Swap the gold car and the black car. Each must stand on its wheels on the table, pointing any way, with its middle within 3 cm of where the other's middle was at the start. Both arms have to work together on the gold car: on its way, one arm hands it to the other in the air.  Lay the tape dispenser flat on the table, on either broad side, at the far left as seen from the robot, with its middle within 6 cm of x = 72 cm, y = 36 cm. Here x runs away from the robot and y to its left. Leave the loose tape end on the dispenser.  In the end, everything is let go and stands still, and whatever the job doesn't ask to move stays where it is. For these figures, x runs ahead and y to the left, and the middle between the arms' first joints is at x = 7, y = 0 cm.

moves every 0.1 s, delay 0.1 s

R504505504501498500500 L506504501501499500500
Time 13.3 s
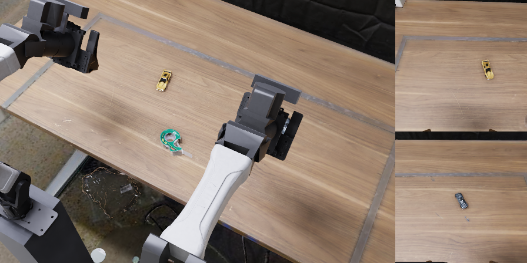C556 R538714389535565567588501453074 L430718449536567565588498453074

R507510509501496499500 L512509503501498499500
R512521515501492500500 L520519503501497499500
R515536517499489501500 L524532502499494500500
R516551518496486502500 L526547501497492502500
R514557518495484502500 L525556502495490503500
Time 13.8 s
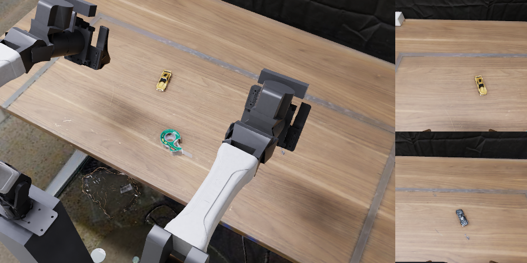C556 R545715397534556576591502458074 L441716452540557572588498452074

R511551517496484502500 L521554502495490504500
R511549517496484502500 L520552502496489503500
R512548518497484501500 L521550503498489503500
R512550518498484501500 L521552502497489503500
R512552517498484502500 L520554501497489504500
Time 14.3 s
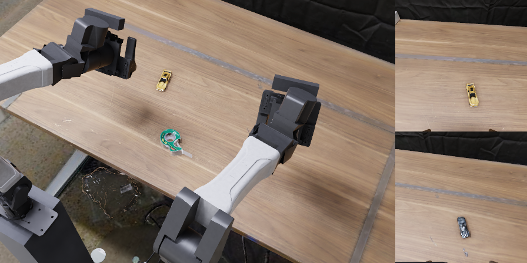C556 R554727408522553582596500474074 L455727455536553577591497459074

R511553517498483502500 L520554502498489504500
R511551516498484502500 L519553501498490504500
R509548518498485501500 L515555504498491504500
R508540521499487500500 L512555507498491504500
R508532522501489500500 L508552507497492505500
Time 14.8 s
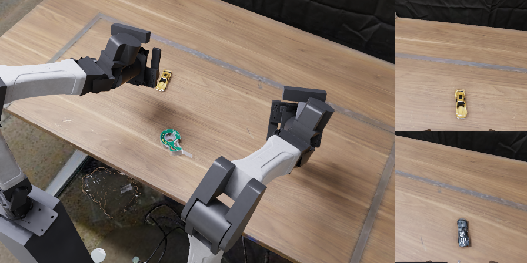C556 R559744416508553584599501490074 L468739460531548582594497466074

R505520514501492499500 L501543501496494505500
R502519511500495500500 L499534503497496504500
R502519511500497500500 L500527506498497502500
R502521512 L499531507497498503500
R500523509498498502500 L498531506497498504500
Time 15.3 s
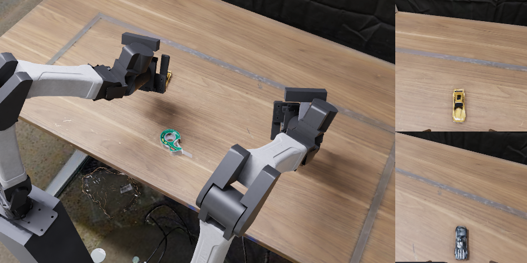C556 R562748422505550586600499495074 L471748462528550582595498469074

R499521507497498502500 L498526505497498503500
R498516506 L497521504497498503500
R497515506 L496519505498498503500
R497516507 L497518507498498502500
R497518507 L497518508498498502500
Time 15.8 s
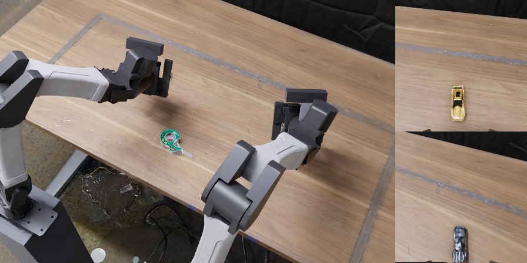C556 R563751424504551586600500495074 L471752463527550582595499469074

R497519507 L497520508498499502500
R498517505 L497518507498499502500
R498515504 L497516504497499503500
R499513502 L497515502497500503500
R499512502 L497514501497500502500
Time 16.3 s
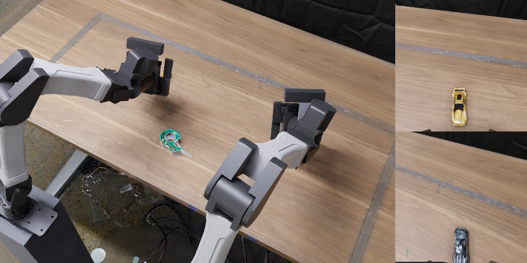C556 R562753426503551586600500496074 L472753465527550583595498470074

R499512502 L496515500497500503500
R498512501 L496515500497500503500
R498513501 L496515500497500503500
R498513501 L496515500497500503500
R498513501 L496515500497500503500
R498513501 L497514500497500502500
R498513501 L498510500
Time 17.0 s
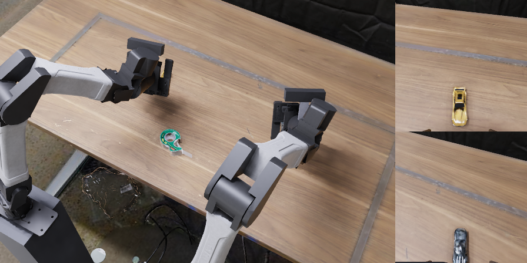C556 R563753426503551586600500496074 L471755466526551582596499470074

R498511500 L499505499
R499507500 L499503499
R500502500 L499503499
R501501500 L499503499
L499503499
L499503499
L499503499
L499503499
L499502499
L499502500
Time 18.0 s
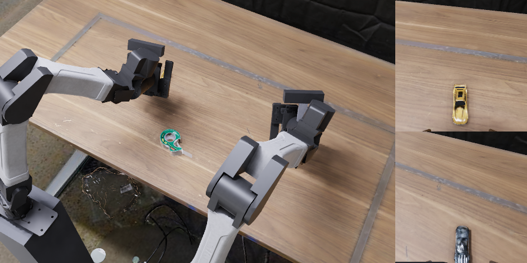C556 R562756426502552585600501497074 L471756466526552581595499470074

hold
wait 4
R500506504 L501505505
R500511509 L503511510
R500519515 L506517517501499500500
R500522518 L509516520
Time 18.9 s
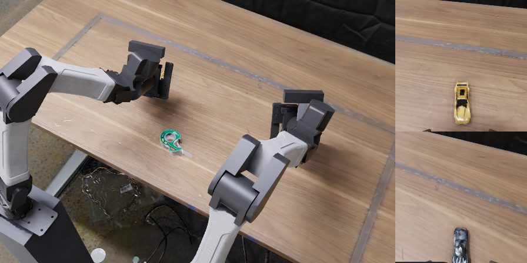C556 R563759429503552585600500497074 L471761468524554581596500471074

R500516513 L508508515
R500513511 L507506514
R501509511 L508503514
R502509512 L508504515
R500510509 L506505512
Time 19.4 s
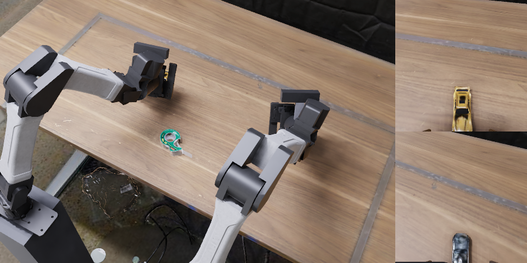C556 R563765435502552585600500497074 L473767473524554581596500472074

R499507505 L505502508
R500505504 L506500507
R500504505 L506498508502500499500
R500505506 L506499509
R499507506 L505500510
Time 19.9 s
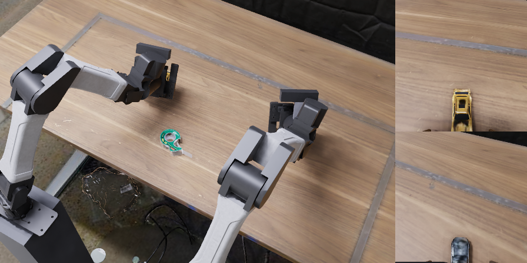C556 R563768437503552585600500497074 L474770475524554581596500472074

R499508506 L505501510
R499505504 L504501507
R500502502 L503500504
L502500502
L502500502
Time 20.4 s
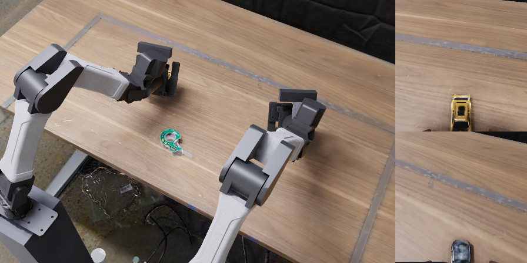C556 R563770438502553585600500497074 L474770477524553581596500472074

L502500502
L502500502
L502500502
L501500502
hold
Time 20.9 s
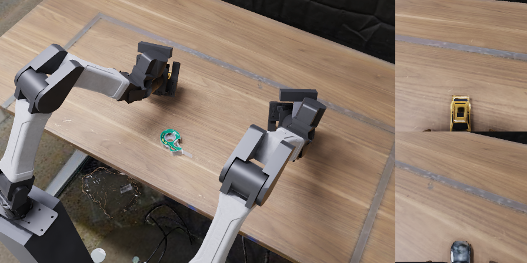C556 R563770438503552585600501497074 L475770478524552582596500472074

hold
hold
R500501499500500500460 L500500500500500500460
R500501499500500500460 L500500500500500500460
R499501499500500500460 L500500500500499500460
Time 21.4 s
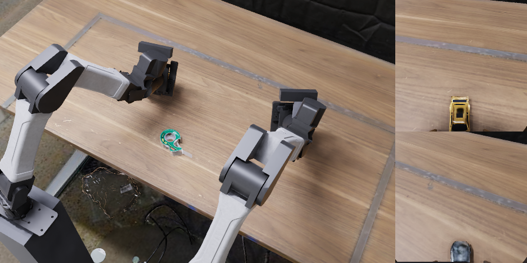C556 R563770438503552585600500497037 L475770478525552582596499471038

R499501499500500500464 L499500500500499500462
R499502499500500500476 L499500500500499500474
R499502498500500500477 L499500500500499500476
R498502498499500501478 L499500500500499500476
R498503497499500501478 L499500500500499500476
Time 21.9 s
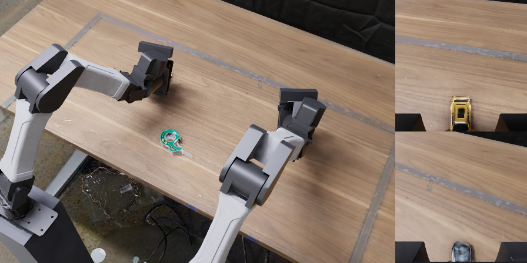C556 R563769439503551586600500496024 L475770478525552582596499471025

R498503497 L498493499
R498503497 L498486499
R498503497 L497472498
R498503497 L496457497
R498503497 L498458498
R498496497 L498447499505506495490
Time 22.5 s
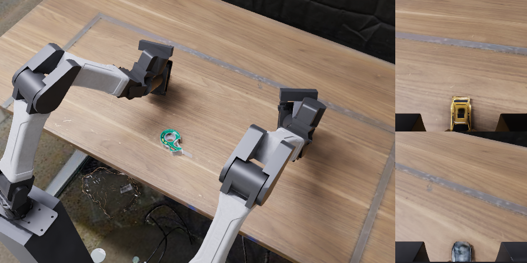C556 R563769439503551586600500496024 L473768476522557579596503471025

R498489496 L494439496506512495490
R498487497 L493446494505512496490
R498472497 L488461486503516498490
R497457497 L485481479500521501490
R499456500 L487493479499518502490
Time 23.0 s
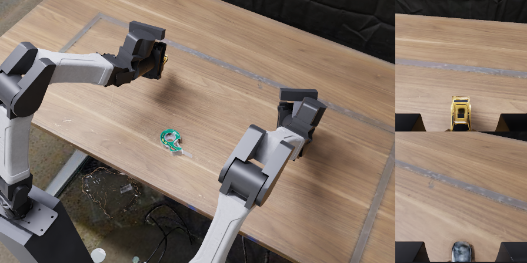C556 R561769436501556583600504496024 L470752476535552578591500459025

R493446509506499496490 L490491481500518501490
R486438515507499495490 L492487481501519499490
R478434517507498495490 L491486480502520499490
R472442521508498495490 L490485481502520499490
R469453521507499496490 L491488480502520499490
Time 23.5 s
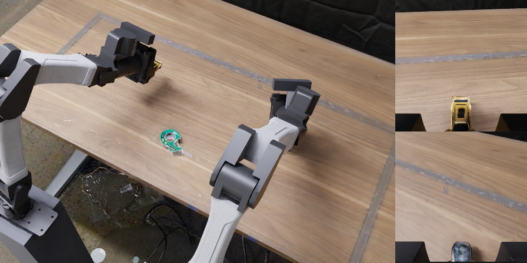C556 R553759439499556583600503499024 L465752472549554569581500442025

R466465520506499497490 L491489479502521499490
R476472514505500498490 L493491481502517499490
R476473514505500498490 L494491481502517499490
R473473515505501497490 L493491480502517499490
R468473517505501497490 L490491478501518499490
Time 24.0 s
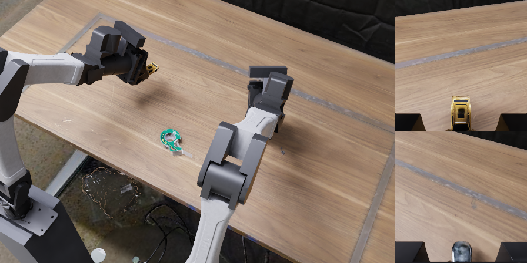C556 R540757445497556582600503502024 L462751469561553558569500427025

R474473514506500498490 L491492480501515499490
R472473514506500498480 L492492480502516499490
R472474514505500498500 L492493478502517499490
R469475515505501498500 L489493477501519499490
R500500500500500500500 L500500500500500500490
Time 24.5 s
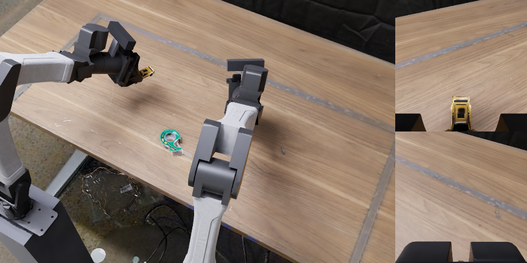C556 R526757450495557582600502505000 L458751465570554546555499417025

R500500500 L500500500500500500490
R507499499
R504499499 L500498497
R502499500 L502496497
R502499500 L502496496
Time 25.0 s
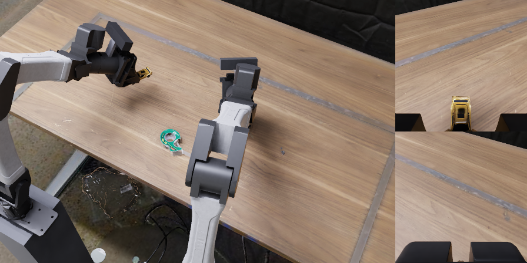C556 R524757451494556582600502505000 L457752466570554546555499417025

R504496492501502499540 L502496496
R507493485501503499540 L502496496
R509489471501506499540 L502496496
R513477462503508499540 L502496496
R515468470506508498526 L502496497
R518463472507509497513 L501496498
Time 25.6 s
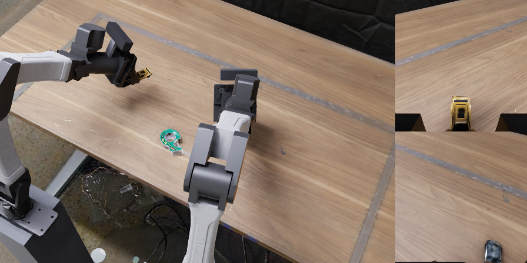C556 R525758441498558581600503500075 L457752466570555546555499417025

R517468468506509497500 L501496499
R515475463504509498500 L501496499
R514478469504508498500 L501496499
R513488483504507499500 L501496499
R512498494504505499500 L501496499
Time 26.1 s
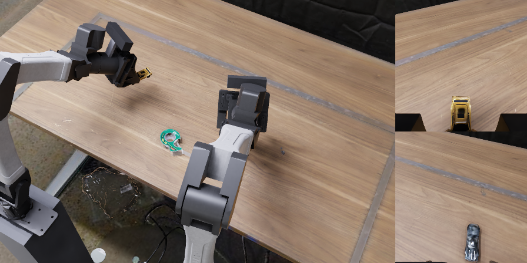C556 R530751431507554584600501491074 L457752466570555546555499417025

R511506498502505499500 L501496499
R509511497500504500500 L501496499
R507513495499503500500 L501496499
R506515495498503501500 L501496499
R505514497498502501500 L500496499
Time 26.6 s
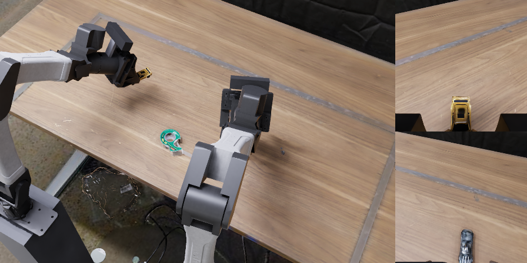C556 R532752433510551586599500489074 L457752466570555546556499417025

R505513499 L500496499
R505512500 L500497500
R506509502
R505505501
R505501500
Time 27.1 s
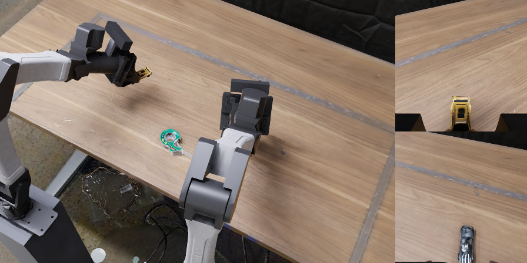C556 R532757433509553584599501488074 L457751466570554546556499417025

R505497500
R505497500
R505497500
R505497500
R505497500
R505497500
R505497500
R505497500
R505497500
R504497500
R504497500
R504497500
R503497500
R503497500
R503497500
R503497500
R503497500
R502498500
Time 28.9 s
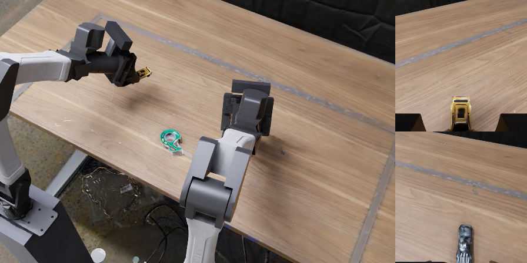C556 R533757433510553584599501487074 L457751466570554546556499417025

R501498501
R500498501
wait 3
R501504505
R502509510500501499500
R503518516500502500500
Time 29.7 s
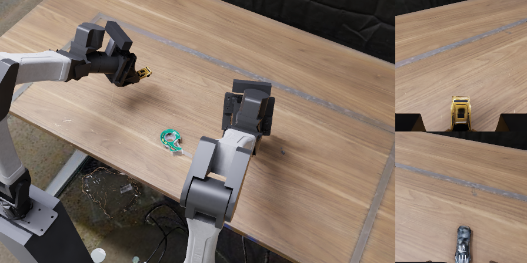C556 R534757434511552585599500487074 L457751466570554546556499417025

R503522519499503500500
R501516515
R501512515
R499508517502501500500
R498508517
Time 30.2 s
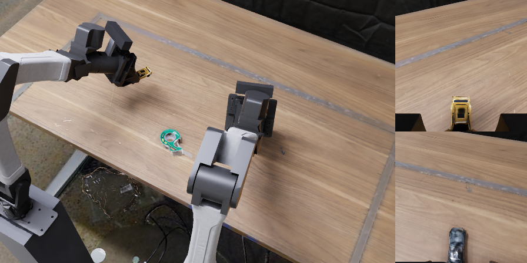C556 R537764439515552584598500482074 L457751466570554546556499417025

R496510513
R495508509
R496505509500500500500
R496504510
R496505512
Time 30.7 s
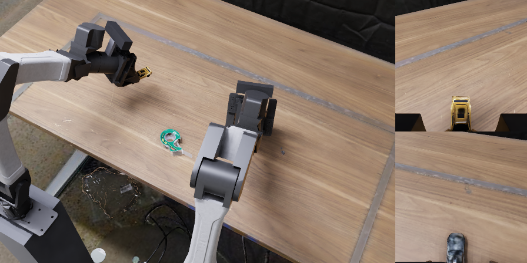C556 R538768442516552584598501481074 L457751466570554546556499417025

R496507511
R496507510500500500500
R496504508
R495502507
R495500506
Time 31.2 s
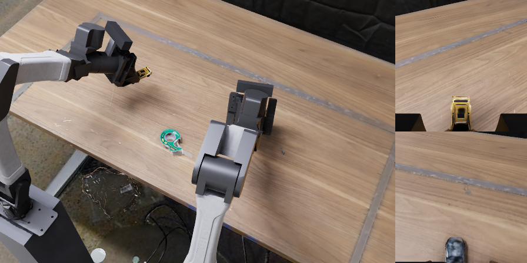C556 R538770444517552583598501480074 L457751466570554546556499417025

R495500505
R495500505
R495500505
R495500505
R495500505
R495500505
R495501504
R496502502
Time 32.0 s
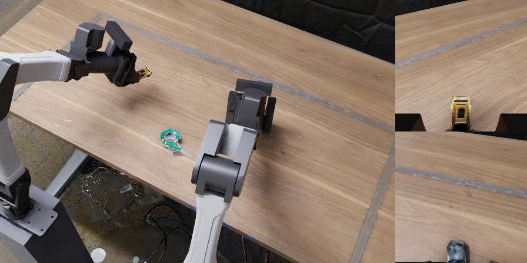C556 R537769445516552584598500481074 L457751466570554546556499417025

R498502501
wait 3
R500501500
R500502500
R500502500500500500460
R500502499500500500460
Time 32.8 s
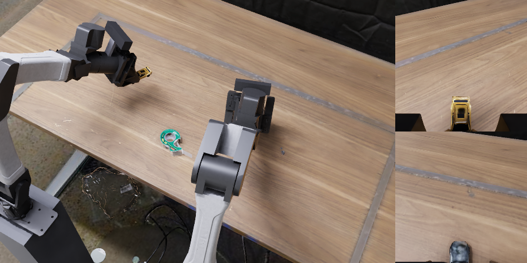C556 R537770445516552584598500481059 L457751466570554546556499417025

R500502499500500500460
R500501499499500500464
R500502499499500500476
R500502499499500500478
R500502499499500500478
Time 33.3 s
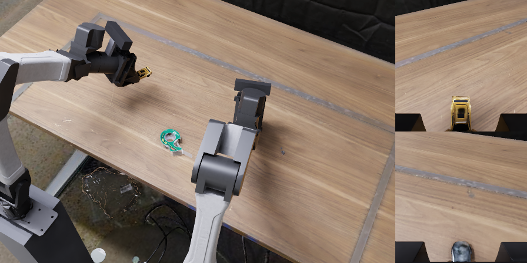C556 R537770446516551584598500481024 L457751466570554546556499417025

R500502498499500500478
R499494498 L498500497500503500490
R499487497 L497499495500506500490
R499472497 L494498491501510500490
R498458496 L492497489501513500490
R499458498 L491497493502510500490
R492448507506498498490 L490498493502512499490
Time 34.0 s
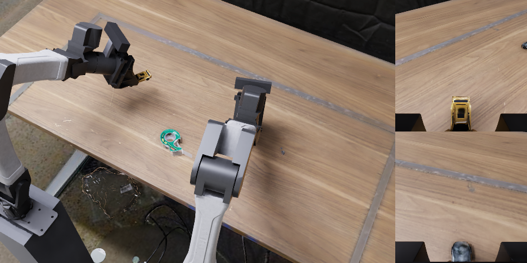C556 R536766444515557581598501481024 L456749462575554537545498411025

R484442510506497498490 L490499490501514499490
R479441510506496498490 L488499489501515499490
R472449516507495498490 L490497489503516499490
R468460518506495498490 L492494490504517498490
R463472517504495499490 L492491491505518498490
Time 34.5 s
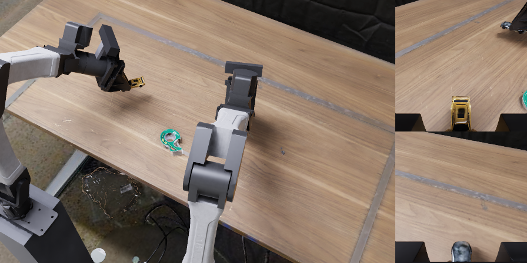C556 R527755449511554583599500487024 L452751456580555522530495405025

R473479510503497500490 L495490498505513498490
R474484511503497500490 L496486502507513497490
R472489513501496500490 L495486502507514497490
R468491516501496500490 L493488499507515497490
R475496512500496500490 L496490503507512496490
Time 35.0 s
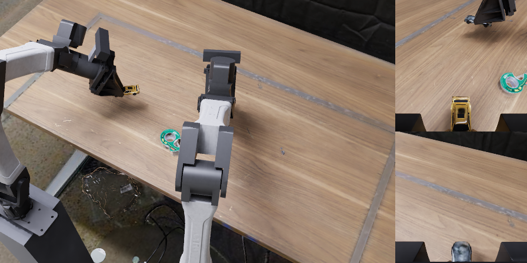C556 R513749456505551586600500494024 L448749450583555507513494401025

R472502510499496500490 L497491504507511496490
R471504511498496500490 L496493504505510497490
R468502515499496500490 L495495503505511498490
R474500511499496500490 L496497506505508498490
R472499511499496500490 L497500508505507498490
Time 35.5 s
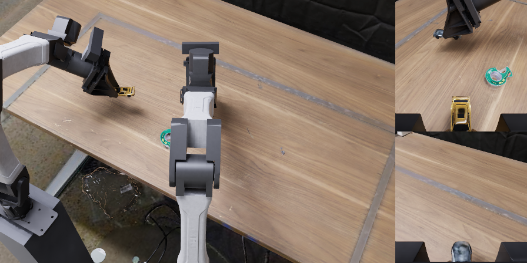C556 R498750462498552586600500502024 L446745448585552498498498400025

R471500513499496500490 L497503506503506499490
R468500516500496500490 L496503505502506499490
R474501510499496500490 L497503507502504499490
R473505511499496500490 L498503510502502499490
R473507515499496500490 L499503510
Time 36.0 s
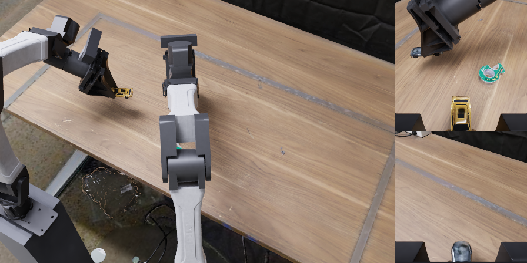C556 R486750467492551586600500509024 L445745447585552494492500400025

R475508516499496500490 L499504509
R475517516498496500490 L499505508
R478523517499497500490 L499505508
R487519512 L498504506
R494521509 L499502506
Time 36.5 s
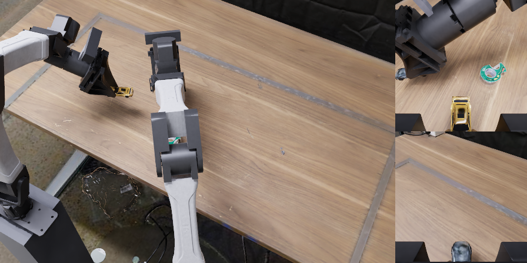C556 R476757475488552585599500514024 L445745447585552493492500400025

R498518511 L499502506
R500510511 L499503505
R499511509 L498503505
R499511508 L498503505
R499510508 L499503505
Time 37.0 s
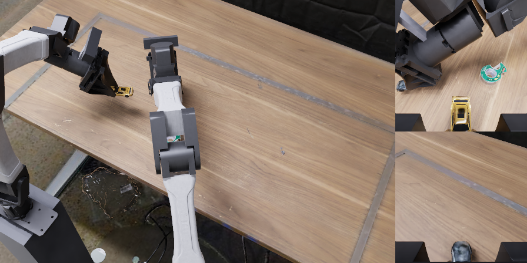C556 R475764478488552585599500513024 L445745448585552493492501400025

R500510506 L499503505
R500509505 L499503505
R500507505 L499503505
R500506505 L499503505
R500506505 L499503505
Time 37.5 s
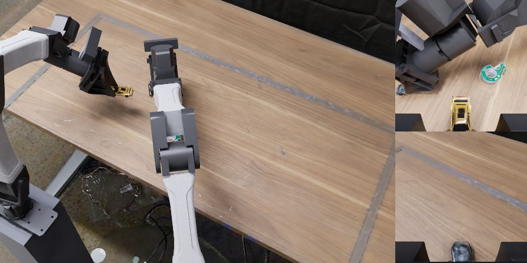C556 R475768480489552584599500513024 L445745448585552493492501400025

R500505505 L499503503
R500503503 L499501502
R500501502
hold
hold
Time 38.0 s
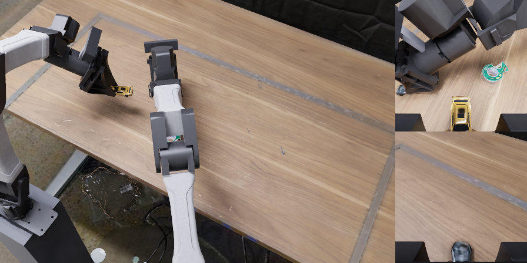C556 R475769481488552585599500513024 L445746449585552494492500400025

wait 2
R500500501500499500530
R500501500500499500530
R500501500500500500527
R500502499499500500506
R501502499
R501502499
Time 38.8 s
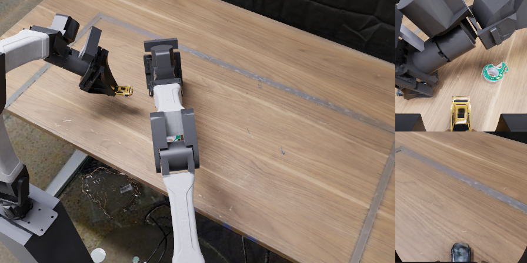C556 R475768482488551585599500513053 L445746449585552494492500400025

R500504498
R501505497
R501498496498500500522
R501491494498499500522
R501476491499499500510
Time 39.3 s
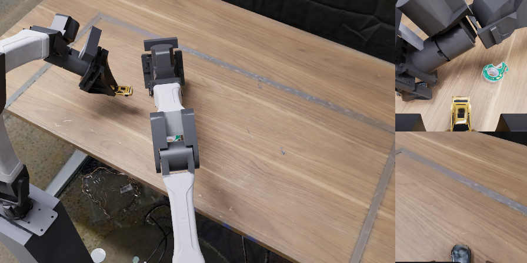C556 R475769481488552585599500513076 L445746449585552494492500400025

R502460490
R501458492
R504445488504497500500
R508439481504494500500
R510441474502492500500
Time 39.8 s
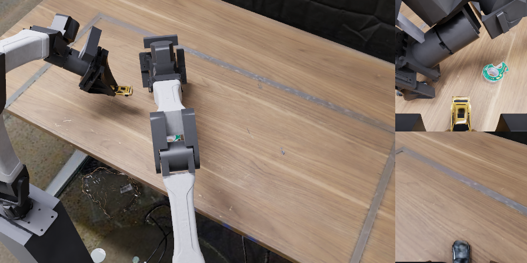C556 R475761478488553584599500514074 L445746449585552494492500400025

R513451467502487500500
R521464461501484499500
R524475458500482499500
R523480457500480499500 L506500497500502500490
R519479456501477499500 L512500494500503500490
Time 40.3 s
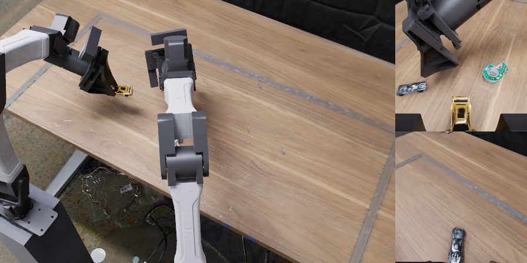C556 R482750466476554580596502528074 L445746449585552494492500400025

R515478457503477499500 L515500492500504500490
R514476455503477499500 L524501487500507500490
R515478453503476499500 L531501485500509500490
R514480455503477499500 L532501484500509500490
R514480456503478499500 L535500483500509500490
